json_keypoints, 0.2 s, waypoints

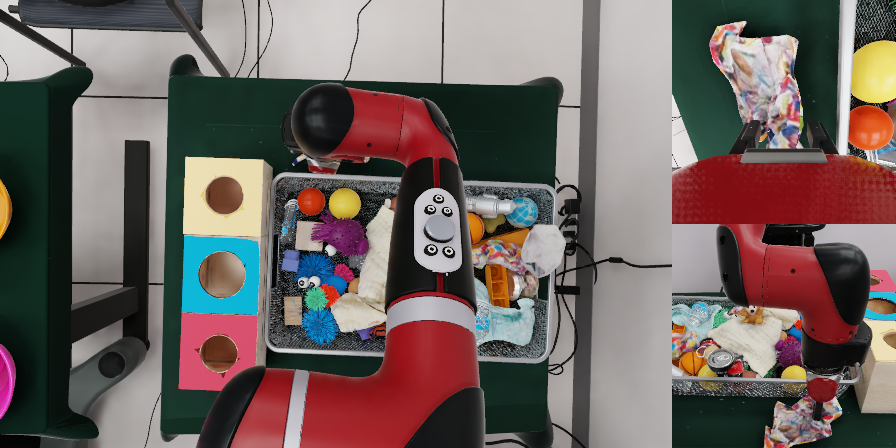R 797 34 71, 0 0 -100, -99 17 0, 44. Camera 675 33 1031, -1 -1 -100, -3 -100 1
{"arm": {"points": [796.8, 34.2, 191.2, 828.2, 28.8, 71.2, 765.5, 39.5, 71.2]}}

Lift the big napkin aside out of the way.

{"arm": {"points": [796.4, 34.4, 191.3, 829.5, 28.7, 71.4, 764.0, 39.9, 71.2]}}
